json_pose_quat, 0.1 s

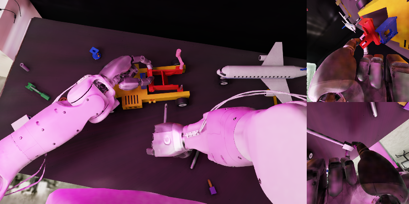R 294 -18 81, 0 5 -100, -12 -99 -5, 17, tips -45 -83 196, -44 -109 196, -26 -78 97, -6 -81 91, 13 -87 80. L 520 56 132, 18 -80 -57, 94 31 -14, 23, tips -48 83 192, -49 115 193, -28 80 95, -9 83 91, 11 89 80. Camera 220 2 802, 30 5 -95, 16 -99 0
{"right": {"position": [0.294, -0.018, 0.081], "rotation": [0.024, -0.998, 0.059, 0.000], "gripper": 0.017, "thumb": [-0.045, -0.083, 0.196], "index": [-0.044, -0.109, 0.196], "middle": [-0.026, -0.078, 0.097], "ring": [-0.006, -0.081, 0.091], "little": [0.013, -0.087, 0.080]}, "left": {"position": [0.520, 0.056, 0.132], "rotation": [0.335, 0.491, 0.738, -0.320], "gripper": 0.023, "thumb": [-0.048, 0.083, 0.192], "index": [-0.049, 0.115, 0.193], "middle": [-0.028, 0.080, 0.095], "ring": [-0.009, 0.083, 0.091], "little": [0.011, 0.089, 0.080]}}

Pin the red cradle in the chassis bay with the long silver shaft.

{"right": {"position": [0.291, -0.002, 0.051], "rotation": [0.020, -0.999, -0.011, -0.030], "gripper": 0.000, "index": [-0.044, -0.110, 0.196]}, "left": {"rotation": [0.336, 0.491, 0.737, -0.320], "gripper": 0.000, "thumb": [-0.049, 0.082, 0.192]}}
